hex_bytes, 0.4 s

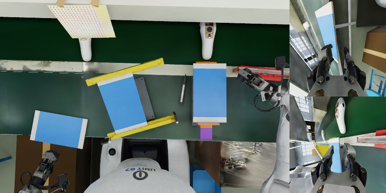R 384 838 122, -64 44 63, 52 85 -7, 30. L -420 930 -241, 24 65 72, -16 76 -63, 30. Camera 962, -1 100 3, 100 1 0

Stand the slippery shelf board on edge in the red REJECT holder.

4328C25E1BEF972AE3BF6800800800800800800C0A
